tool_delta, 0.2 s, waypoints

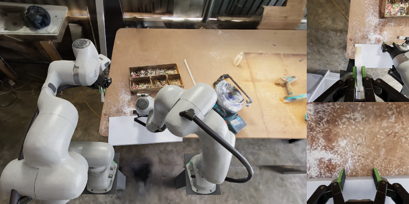R -44 1217 540, -1 97 26, 100 -1 7, 66. L -264 884 533, 0 100 0, 99 0 15, 13. Camera 1229, 1 89 46, 100 -2 0

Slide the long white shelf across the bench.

R490503495501499500499 L500500500500500500487
